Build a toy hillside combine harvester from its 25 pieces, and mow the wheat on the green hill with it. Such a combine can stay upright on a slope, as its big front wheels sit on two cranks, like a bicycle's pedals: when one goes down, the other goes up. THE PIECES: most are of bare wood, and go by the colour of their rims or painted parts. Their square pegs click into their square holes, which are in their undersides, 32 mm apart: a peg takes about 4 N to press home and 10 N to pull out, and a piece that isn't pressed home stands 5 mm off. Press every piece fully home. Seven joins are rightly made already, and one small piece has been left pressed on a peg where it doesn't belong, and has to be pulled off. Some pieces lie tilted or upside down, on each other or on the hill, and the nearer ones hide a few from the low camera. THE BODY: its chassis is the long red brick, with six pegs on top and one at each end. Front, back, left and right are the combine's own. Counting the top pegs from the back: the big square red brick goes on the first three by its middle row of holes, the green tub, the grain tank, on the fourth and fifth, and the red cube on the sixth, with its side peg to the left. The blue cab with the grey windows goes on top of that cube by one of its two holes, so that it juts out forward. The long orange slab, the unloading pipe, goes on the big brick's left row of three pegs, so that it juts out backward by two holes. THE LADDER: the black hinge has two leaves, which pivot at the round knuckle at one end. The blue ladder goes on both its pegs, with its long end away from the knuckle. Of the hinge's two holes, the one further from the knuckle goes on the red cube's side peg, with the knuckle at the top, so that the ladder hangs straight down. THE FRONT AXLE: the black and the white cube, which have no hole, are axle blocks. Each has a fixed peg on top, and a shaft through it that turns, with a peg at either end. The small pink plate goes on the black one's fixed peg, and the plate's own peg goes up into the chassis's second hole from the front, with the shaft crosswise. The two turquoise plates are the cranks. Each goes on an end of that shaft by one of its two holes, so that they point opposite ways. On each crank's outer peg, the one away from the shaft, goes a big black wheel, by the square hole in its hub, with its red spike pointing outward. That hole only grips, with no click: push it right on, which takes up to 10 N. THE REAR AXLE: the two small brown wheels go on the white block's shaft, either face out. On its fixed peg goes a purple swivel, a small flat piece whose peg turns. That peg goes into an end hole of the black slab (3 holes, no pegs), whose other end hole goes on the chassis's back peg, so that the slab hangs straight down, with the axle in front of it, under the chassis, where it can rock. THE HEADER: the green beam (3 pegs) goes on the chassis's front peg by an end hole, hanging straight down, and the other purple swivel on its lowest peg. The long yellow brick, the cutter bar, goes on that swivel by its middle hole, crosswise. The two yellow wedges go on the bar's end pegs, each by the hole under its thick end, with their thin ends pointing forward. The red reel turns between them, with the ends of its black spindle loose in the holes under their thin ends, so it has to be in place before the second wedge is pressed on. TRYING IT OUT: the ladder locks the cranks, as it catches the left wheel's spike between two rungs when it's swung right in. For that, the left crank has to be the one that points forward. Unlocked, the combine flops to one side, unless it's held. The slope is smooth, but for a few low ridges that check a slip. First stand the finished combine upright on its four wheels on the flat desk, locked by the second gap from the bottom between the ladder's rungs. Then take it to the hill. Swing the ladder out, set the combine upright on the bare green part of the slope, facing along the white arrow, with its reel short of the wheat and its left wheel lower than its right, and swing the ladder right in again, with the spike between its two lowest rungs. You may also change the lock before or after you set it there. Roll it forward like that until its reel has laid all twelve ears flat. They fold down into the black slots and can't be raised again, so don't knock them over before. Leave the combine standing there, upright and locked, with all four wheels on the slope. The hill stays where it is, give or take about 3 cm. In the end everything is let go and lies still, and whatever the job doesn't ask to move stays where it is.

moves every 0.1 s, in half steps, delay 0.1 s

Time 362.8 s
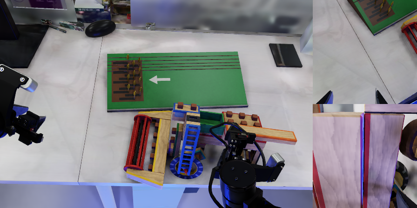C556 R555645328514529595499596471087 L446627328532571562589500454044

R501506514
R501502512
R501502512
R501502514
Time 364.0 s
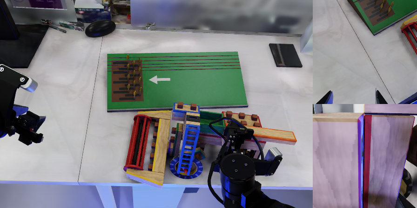C556 R556647331514529595498596471080 L446627328532571562589500454044

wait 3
R502494500
R504486500
R510468503
R513450511504498500490
R524430529510496501490
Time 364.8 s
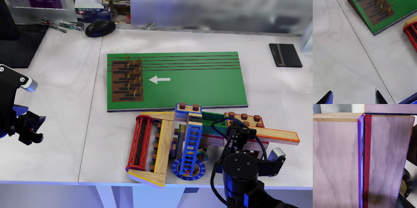C556 R558646331514531594500595468080 L446627328532571562589500454044

R533414544516494503490
R538398568524492506490
R539390586531492508490
R524390593535492512490
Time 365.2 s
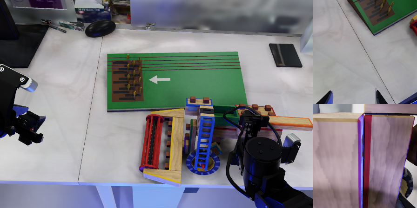C556 R566642337512535593506593464080 L446627328532571562589500454044

R508388594539490514490
R500388590541488515490
R496388592543486515490
R496386596545486515490
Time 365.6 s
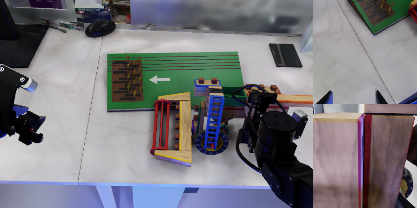C556 R570639350507534594506594466080 L446627328532571562589500454044

R502384594547492513490
R500386594549492513490
R490392595549488511490
R483396587547484511490
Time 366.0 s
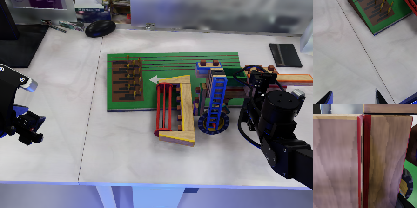C556 R572637365504528596505596472079 L446627328532571562589500454044

R481400583547484511490
R479400577547486511490
R482400569547490509490
R487398549543492509490
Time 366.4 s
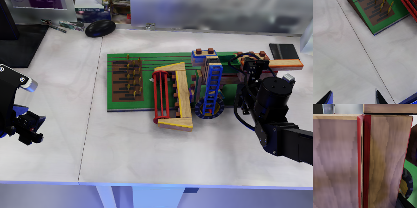C556 R570639378497522598505597478079 L446627328532571562589500454044

R489400541541494509490
R488400539541494509490
R488400537541494509490
R488404533539494508490
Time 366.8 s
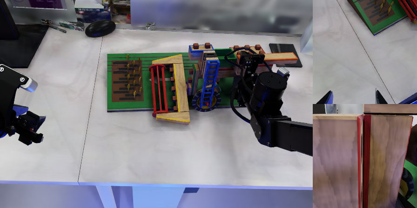C556 R569639384494518598505598482079 L446627328532571562589500454044

R492408529535496508490
R494410524535498508490
R495414522533500508490
R495416522533500508490
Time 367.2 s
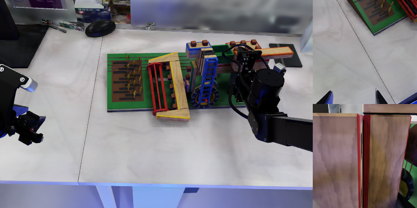C556 R567639388491515599504599486079 L446627328532571562589500454044

R497418522531500508490
R499420518529500508490
R499420512528500506490
R501420510528500506490
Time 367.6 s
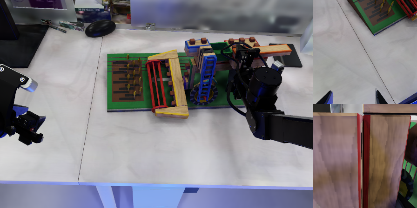C556 R567639390491513599504599487079 L446627328532571562589500454044

R501420510528500506490
R501420510526500506490
R501420510526500506490
R501426508526500506490
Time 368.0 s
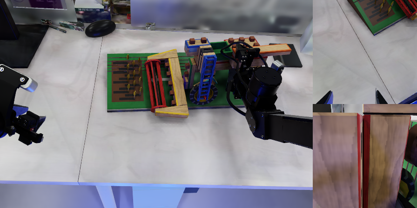C556 R566638390491512599504599488079 L446627328532571562589500454044

R500430506524500506490
R500436504522500507490
R500438504522500507490
R500438504522500505490
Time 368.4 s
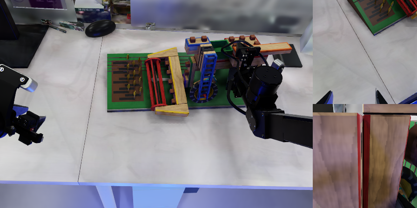C556 R567637390491511599503599489079 L446627328532571562589500454044

R500440504522500505490
R500462500514500503490
R498494496
R496512496
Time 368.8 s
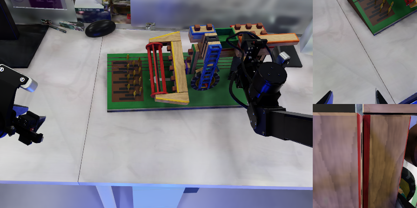C556 R567628392493499600501600501079 L446627328532571562589500454044

R496514496494498498490
R498510496
R498506498
hold
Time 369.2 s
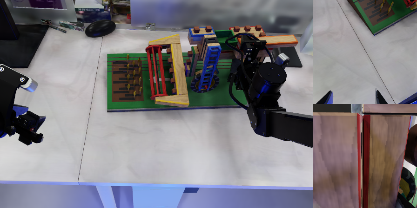C556 R567630391492501600501600499079 L446627328532571562589500454044

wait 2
R498504500502502500490
R496510500
R494520500504508502490
R494532500504510502490
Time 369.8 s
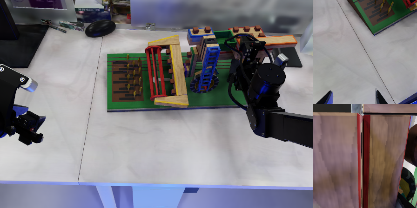C556 R567630391492500600501600500079 L446627328532571562589500454044

R496538502502510502490
R500538502500508502490
R502528502
R504522502
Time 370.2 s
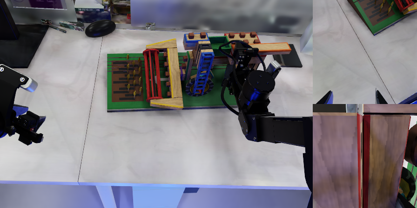C556 R565635391496500600501600500079 L446627328532571562589500454044

R504522502
R504526500498502500490
R502524500
R502524500496502500490
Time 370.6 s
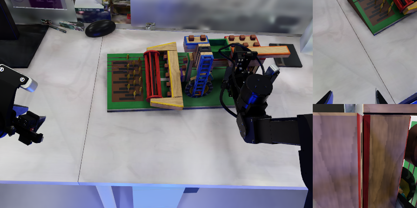C556 R565638391497499600501600501079 L446627328532571562589500454044

R502526500494502500490
R502530500494502500490
R502532500492502501490
R502534500492502501490
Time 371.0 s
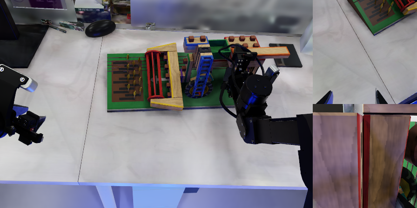C556 R565638391497499600501600501079 L446627328532571562589500454044

R502534500492502499490
R502532500492502499490
R502532500492502499490
R502532500492500499490
R502532500492500499490
R500532500492500499490
R500530500492500499490
R502530500492500499490
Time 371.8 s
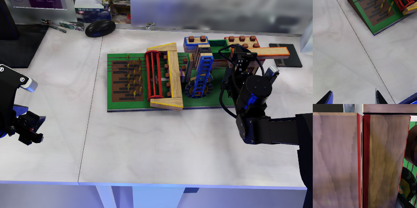C556 R565638391497499600500600501079 L446627328532571562589500454044

R502528500492500499490
R500526500492500499490
R500526500490500499490
R500526500490500499490
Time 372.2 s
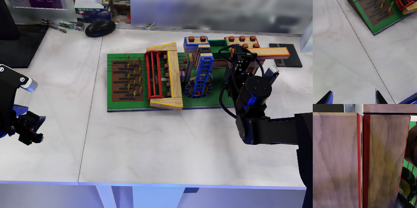C556 R565638391497498600500600502079 L446627328532571562589500454044

R498528500490500499490
R494528498490500499490
R488528499490500499490
R480530499490502499490
R472532498490500497490
R468532498490500497490
R466534498490498497490
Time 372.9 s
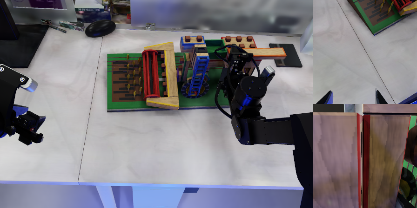C556 R562639391499498600500600502079 L446627328532571562589500454044

R466534496488498497490
R464534496488498497490
R466536496488498497490
R464536496488498497490
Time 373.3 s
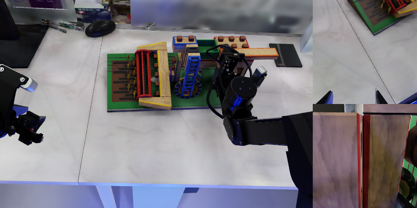C556 R557638390499497600500600503079 L446627328532571562589500454044

R464534496488498495490
R464534496488498495490
R464534496488498495490
R476534498488498495490
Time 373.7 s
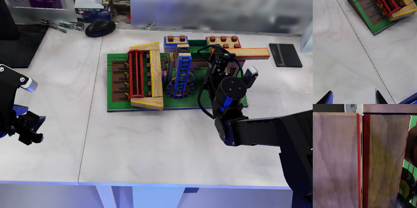C556 R551638390499497600500600503079 L446627328532571562589500454044

R480536497488498495490
R480534497488498497490
R478534497488498497490
R484536497488498495490
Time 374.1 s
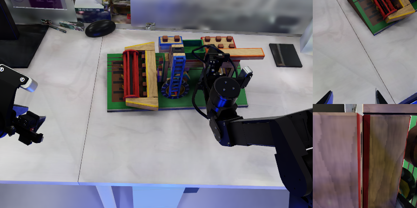C556 R547638390499497600500600503079 L446627328532571562589500454044

R486536497488498495490
R484534497488498495490
R482536497488498495490
R484534497488498495490
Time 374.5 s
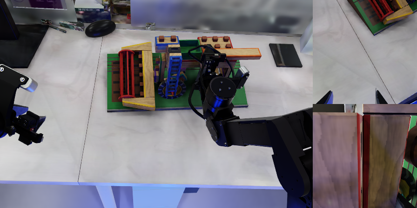C556 R545639390499498600500600502079 L446627328532571562589500454044

R486534497488498495490
R490536499488498495490
R492534499488498495490
R496534498488498495490
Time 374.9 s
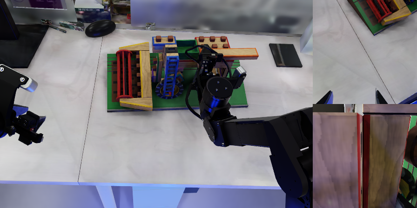C556 R543639389499498600500600502079 L446627328532571562589500454044

R496534498488498495490
R496534498488498495490
R496534498488498495490
R498534498490498495490
R498534498490498495490
R498532498490498495490
R498532498490498495490
R498528498490498497490
R498524498492498497490
R498514498496500498490
R498504498498500498490
R500500500500500498490
R500498500502500500490
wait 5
R500500500500500498490
R500500500500500498514
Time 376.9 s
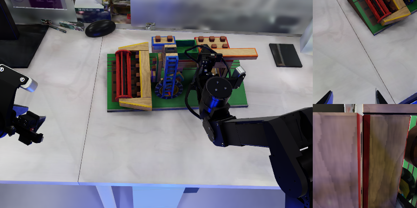C556 R543639389499498600500600502079 L446627328532571562589500454044

R500500500500500498509
R500500500500500498508
R500506498
R500508498
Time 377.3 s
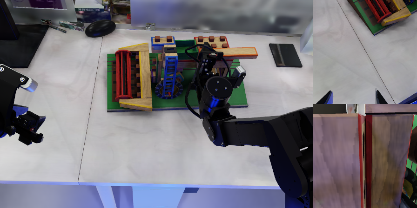C556 R543638389499496600499600504087 L446627328532571562589500454044

R500508498
R500506498
R500506500
R500504500
R500502494
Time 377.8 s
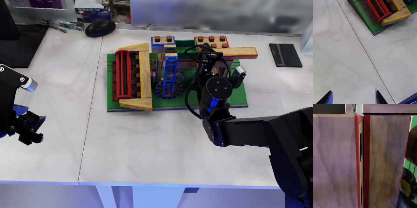C556 R543638389499497600500600503087 L446627328532571562589500454044

R499502488
R498496476
R500492466
R501484454
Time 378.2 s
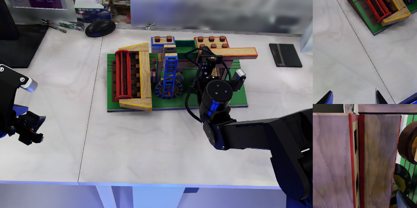C556 R543639386498498600501600502087 L446627328532571562589500454044

R501476446
R500470436
R502468430
R503474450
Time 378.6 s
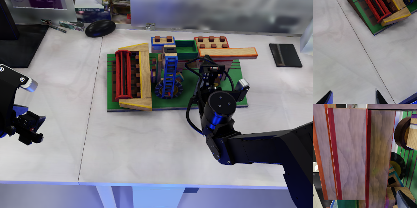C556 R542637375498499600501600501087 L446627328532571562589500454044

R503476456
R503480456
R503480456
R502482464
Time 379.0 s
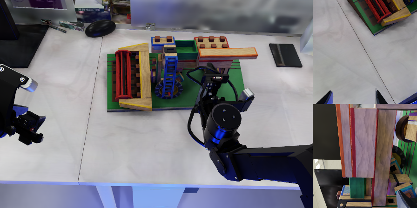C556 R542634366498499600501600501087 L446627328532571562589500454044

R502486472
R503488484
R503488486502504502500
R503490486
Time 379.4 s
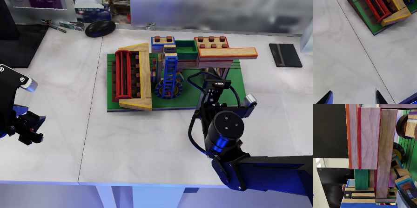C556 R542632361498498600501600502087 L446627328532571562589500454044

R503490484
R503492484
R503492484
R501492486
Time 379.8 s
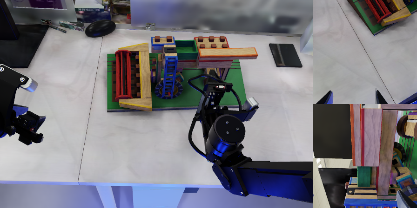C556 R542631358499498600501600502087 L446627328532571562589500454044

R503494492
R502496498
hold
R502496500
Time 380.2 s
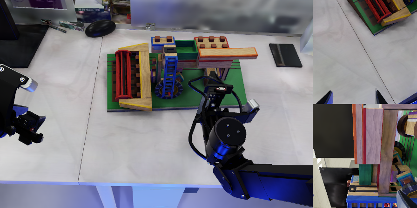C556 R542631357499498600501600502087 L446627328532571562589500454044

R502496500
hold
hold
hold
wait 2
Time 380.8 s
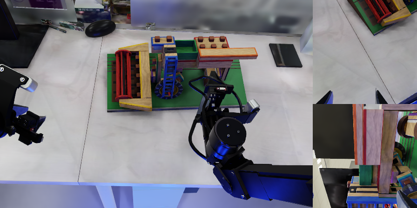C556 R542631357499498600500600502087 L446627328532571562589500454044

hold
hold
hold
hold
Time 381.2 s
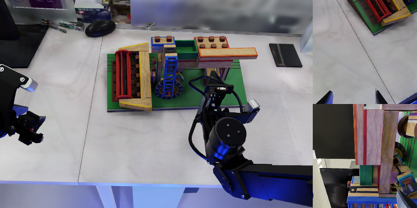C556 R542631357499497600500600503087 L446627328532571562589500454044

hold
hold
hold
hold
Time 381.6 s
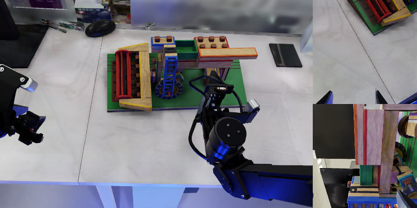C556 R542631357499497600500600503087 L446627328532571562589500454044

hold
hold
hold
hold
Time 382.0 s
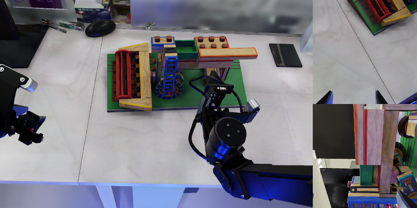C556 R542630357499497600500600503087 L446627328532571562589500454044

done
